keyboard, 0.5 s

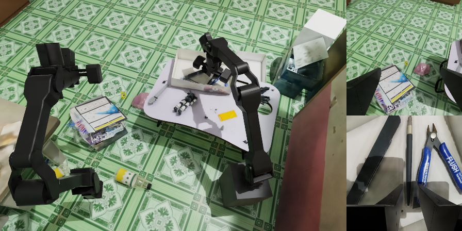R 185 836 696, 13 97 19, 82 0 -58, 20. L -336 584 512, -3 64 77, 100 -1 4, 86. Camera 873, -1 87 49, 100 1 0

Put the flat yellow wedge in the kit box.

R> d1 r21 s3 z25
